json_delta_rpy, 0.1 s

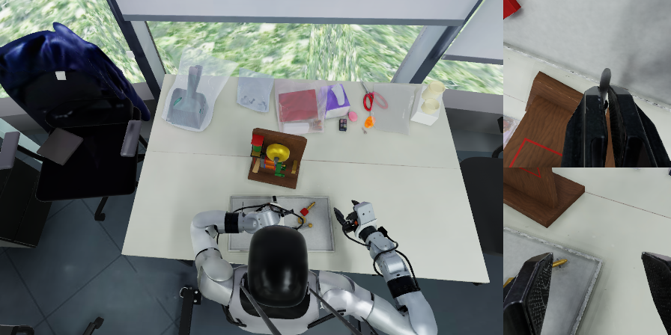R 248 -225 146, 81 37 -46, 41 -91 0, 60. L 257 -15 65, 43 -16 -89, -23 93 -28, 5. Camera -33 51 1038, 41 2 -91, 4 -100 -1

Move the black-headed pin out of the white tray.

{"right": {"grip": 0.72}, "left": {"position": {"x": 3.5, "y": 4.0, "z": 3.8}, "rotation": {"roll": 0.0, "pitch": 0.2, "yaw": 6.4}, "grip": 0.00}}
